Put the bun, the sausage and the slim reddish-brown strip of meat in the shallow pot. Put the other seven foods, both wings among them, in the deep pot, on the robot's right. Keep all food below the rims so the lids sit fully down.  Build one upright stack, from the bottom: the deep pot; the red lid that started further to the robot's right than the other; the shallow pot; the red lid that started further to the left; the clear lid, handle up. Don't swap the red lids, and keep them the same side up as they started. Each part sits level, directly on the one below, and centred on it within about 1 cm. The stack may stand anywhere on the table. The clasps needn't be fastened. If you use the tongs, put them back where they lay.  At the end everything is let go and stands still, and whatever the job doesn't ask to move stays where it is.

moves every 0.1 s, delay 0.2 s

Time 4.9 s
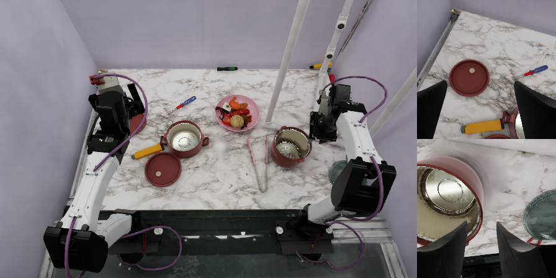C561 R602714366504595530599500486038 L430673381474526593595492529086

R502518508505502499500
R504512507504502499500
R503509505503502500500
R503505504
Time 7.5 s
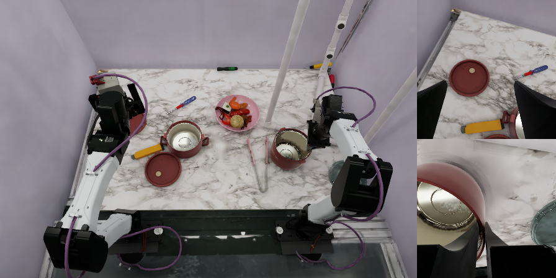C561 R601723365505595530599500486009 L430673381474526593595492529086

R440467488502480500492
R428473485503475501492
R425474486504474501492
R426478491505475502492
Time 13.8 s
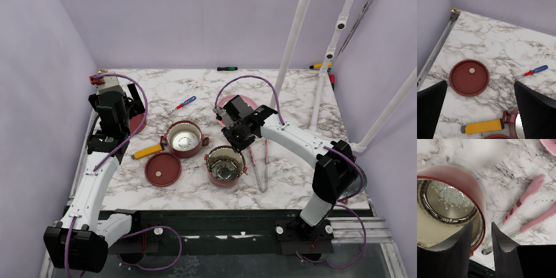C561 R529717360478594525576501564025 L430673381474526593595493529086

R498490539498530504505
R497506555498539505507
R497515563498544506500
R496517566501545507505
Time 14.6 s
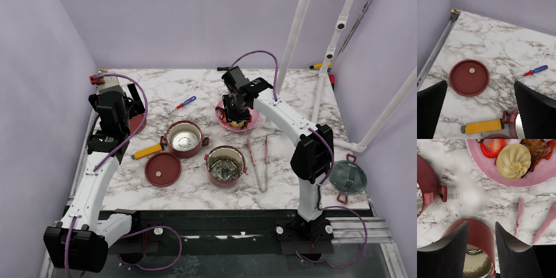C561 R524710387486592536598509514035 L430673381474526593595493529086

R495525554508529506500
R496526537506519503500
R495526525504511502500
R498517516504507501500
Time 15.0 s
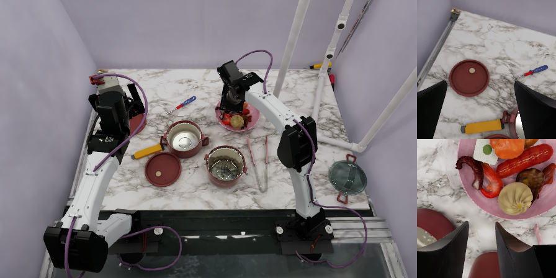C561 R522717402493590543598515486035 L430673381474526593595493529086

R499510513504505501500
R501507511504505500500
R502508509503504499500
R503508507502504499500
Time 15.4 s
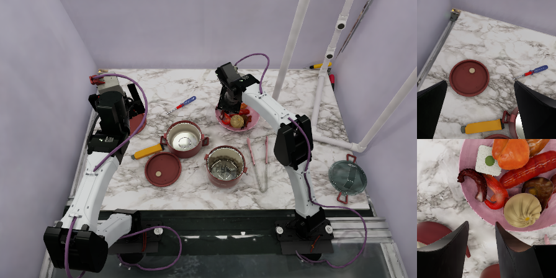C561 R520720405493589545597516482035 L430673381474526593595493529086

R503508507502504499500
R503509505501503499500
R503509503
R503508501
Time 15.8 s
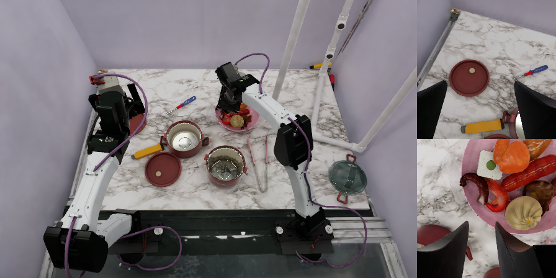C561 R520720406493588547597517481035 L430673381474526593595493529086

R502505501
hold
hold
R501498500
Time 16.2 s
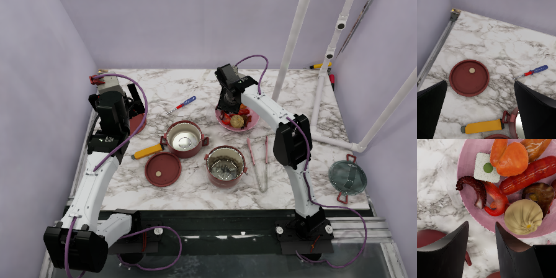C561 R520723407495588547596516479035 L430673381474526593595493529086

R501498500
R500498499
R500498499
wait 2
R499498499
hold
R497505502501502500500
R495512504501504500500
R494518508501507500493
R493525511501510500493
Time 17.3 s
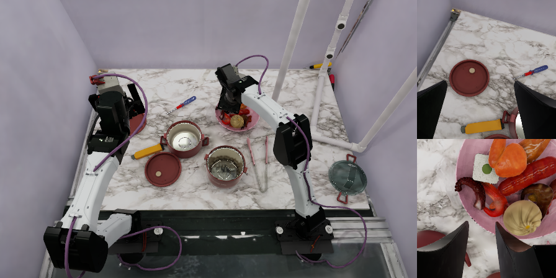C561 R521723407496588547596516479035 L430673381474526593595493529086

R495529513501508500493
R496525515502506501500
R495516514503504502500
R494512512503502502500
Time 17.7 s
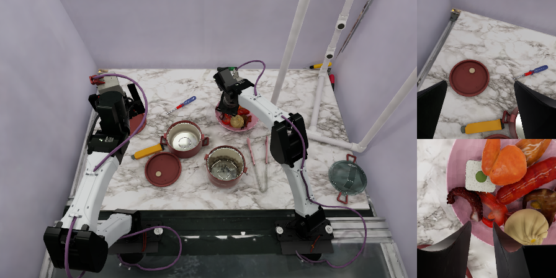C561 R521729409500589546595515472029 L430673381474526593595493529086

R495513508
R496515505
R497513503
R498510501
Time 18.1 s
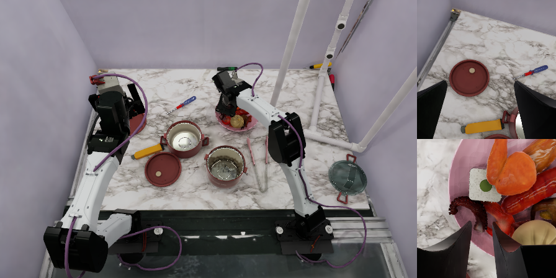C561 R519734412499588548594517470028 L430673381474526593595493529086

R498508501
R498507501
R499507500
R499507500
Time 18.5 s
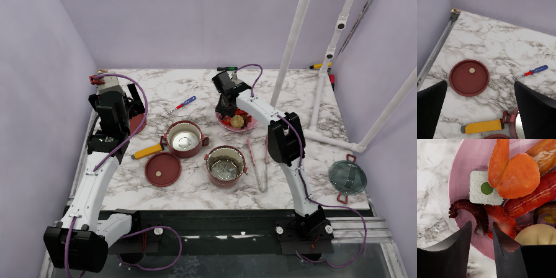C561 R519735412499587549594518470028 L430673381474526593595493529086

R499506500
R499505500
R499502499
hold
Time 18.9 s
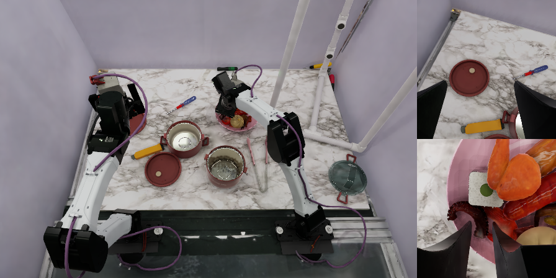C561 R519736412499588548594518470028 L430673381474526593595493529086

hold
hold
R500499500499500500494
R500499500499500500494
R500499500499500500488
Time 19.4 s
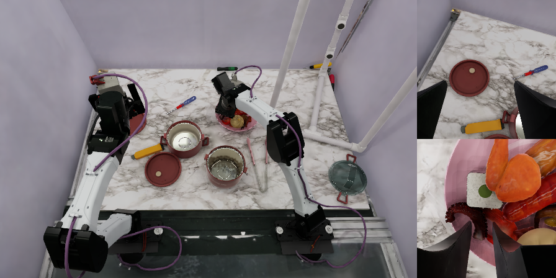C561 R519737413500588548594517469028 L430673381474526593595493529086

R499498500500499500488
R499497500500499500489
R500497500500499500490
R500497500500500500494
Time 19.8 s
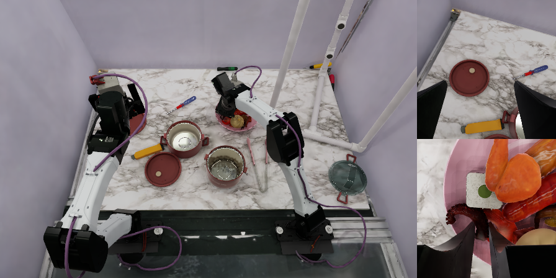C561 R519737412500588548594517469019 L430673381474526593595493529086

R500498500500499500494
R499498500500499500494
R500499500500499500504
hold
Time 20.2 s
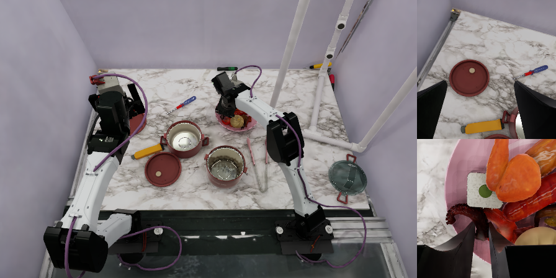C561 R519737413500588548594517469018 L430673381474526593595493529086

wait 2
R499489500502500501500
R498478501504500502500
R497458500506499504500
R496439499509498506500
R496425493508495505500
R495415487507492505500
R493423468502483502500
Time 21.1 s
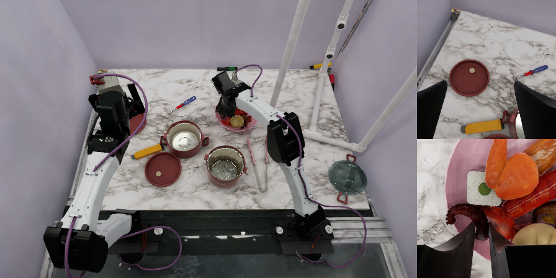C561 R520734412500587548594517469018 L430673381474526593595493529086

R492439447496475498500
R492457423491467493500
R493468408489462490500
R496478400488460488500
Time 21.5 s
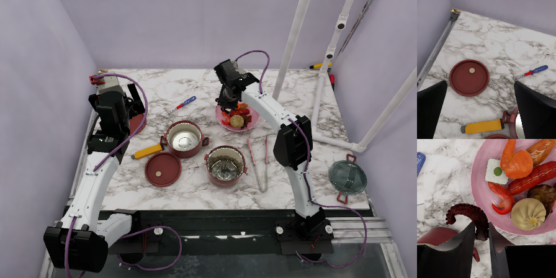C561 R518714406492586551597519483018 L430673381474526593595493529086

R499481400490460488500
R500484406492462489500
R501488411494464489500
R500495425496469491500
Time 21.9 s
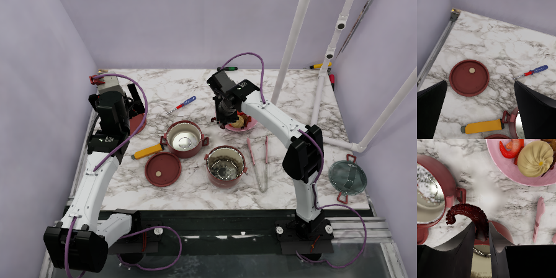C561 R515708379486592537598507518018 L430673381474526593595493529086

R500501436498474493500
R505511456498483495500
R508517472498491497500
R506512487499496500500
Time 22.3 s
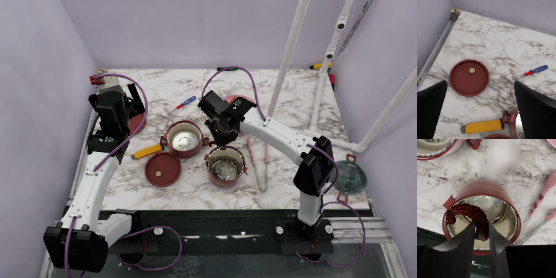C561 R513708357486595528588499547018 L430673381474526593595493529086

R502504496501498503500
R498495499502499505500
R498493500502499505500
R499493498502499504500
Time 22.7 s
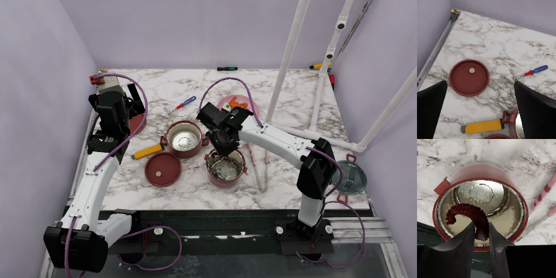C561 R515713351490597524585496552018 L430673381474526593595493529086

R499493498501499504500
R499494498501499504500
R499496499501499503500
hold
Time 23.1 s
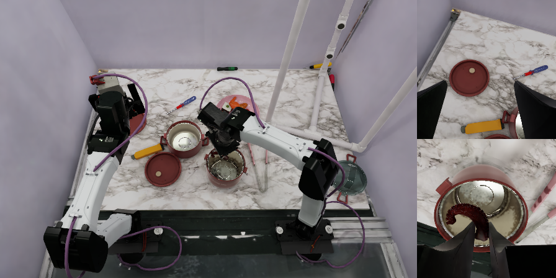C561 R515712351487596525585498552018 L430673381474526593595493529086

R500502500
R500502500
hold
hold
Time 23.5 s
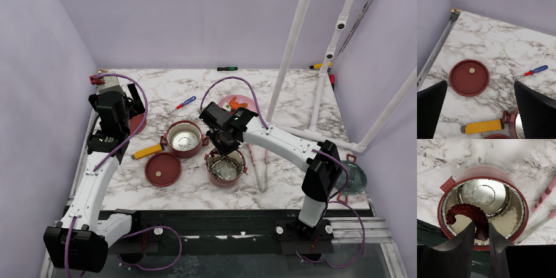C561 R515711351485595526585499553018 L430673381474526593595493529086

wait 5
R501514501
R501527502500501500500
R500541503500501501500
R497545506502501503500
R492543509504501505500
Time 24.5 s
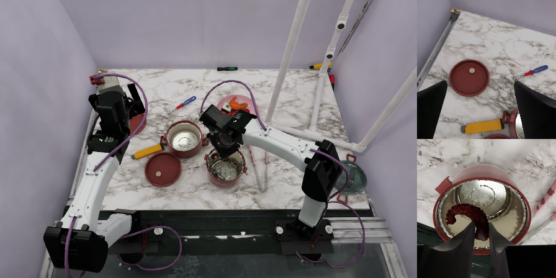C561 R516716350486596525585498553018 L430673381474526593595493529086

R489542510504500506500
R491535507503500504500
R495531504501500501500
R497522503
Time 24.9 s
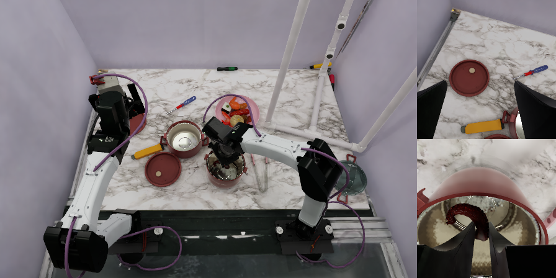C561 R517729350486596525585499553018 L430673381474526593595493529086

R497514502
R497508502500500500514
R498506502500500500511
R499506501500500499508
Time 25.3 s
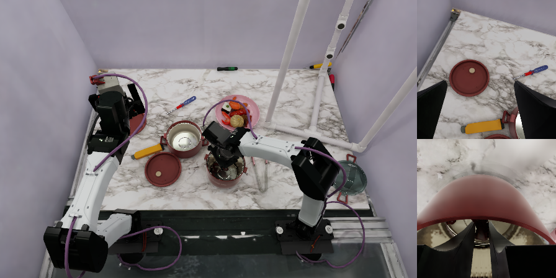C561 R517735350485596526585499553018 L430673381474526593595493529086

R500506500
R501506500
R501505500
R501503499
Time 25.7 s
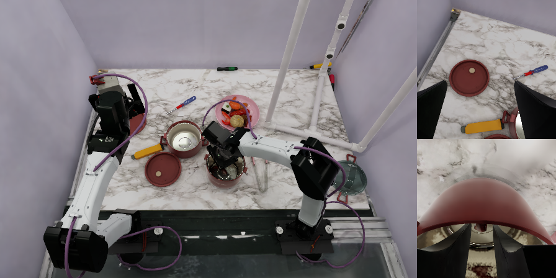C561 R516735351484595526585499553029 L430673381474526593595493529086

hold
hold
hold
hold
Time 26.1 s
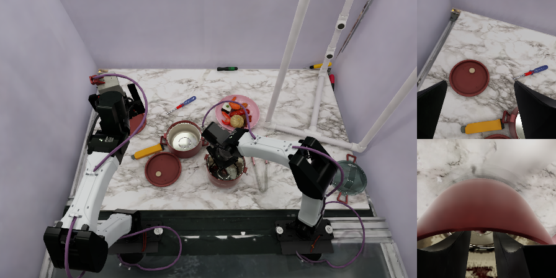C561 R516736350485596526585499553029 L430673381474526593595493529086

R501487500
R501474499
R505455498499501498500
R507438498498501498500
R508428500
R510427497
R514441510498504500512
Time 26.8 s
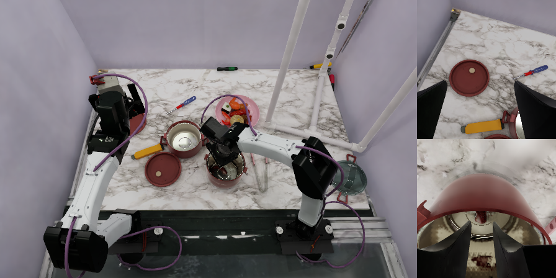C561 R515728351487596524585498553029 L430673381474526593595493529086

R517454524499507501512
R524472546499512502531
R527488561498515502523
R528502569497516502531
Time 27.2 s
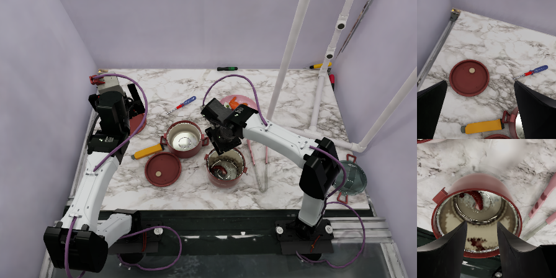C561 R517711357485595528587500548043 L430673381474526593595493529086

R527508572497516503516
R525509571499515505514
R523508571501515506500
R518511563502513506500
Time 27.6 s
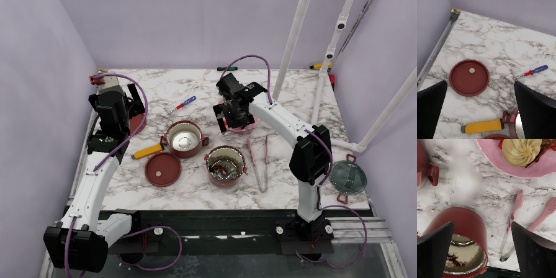C561 R526713381490595530595501530077 L430673381474526593595493529086

R514514556503511506500
R506517534502506505500
R498517519501503504500
R494507509502501504500
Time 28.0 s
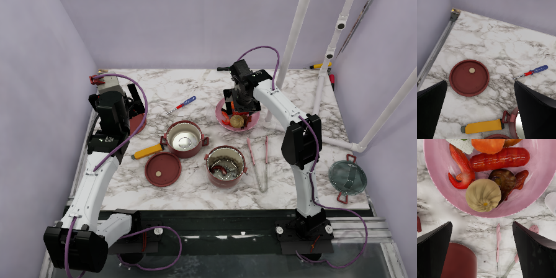C561 R534719399492594532599503517080 L430673381474526593595493529086

R493502505502500503500
R494501502
R495499501
R496499501
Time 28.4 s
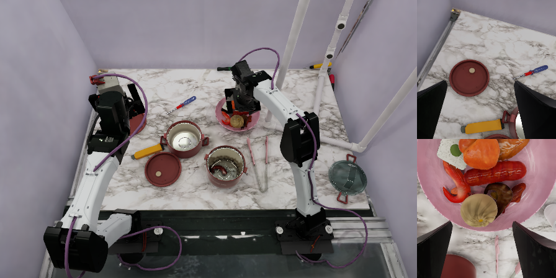C561 R535723404492594533599504514080 L430673381474526593595493529086

R496499501
R496499500
R497499500
R498499500
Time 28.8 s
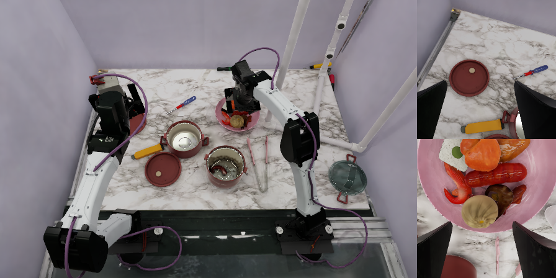C561 R535723404491594533599504514080 L430673381474526593595493529086

hold
hold
hold
hold
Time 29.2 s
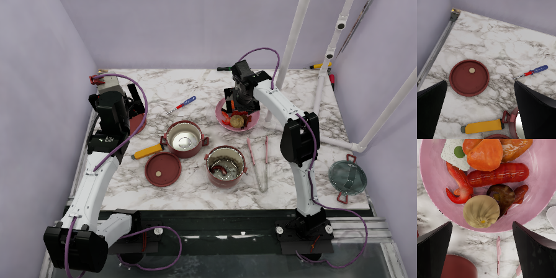C561 R534723404490594533599505515080 L430673381474526593595493529086

R496507501501501500496
R493515501
R491523502502502500492
R491527502502502500495
R494526505502502500500
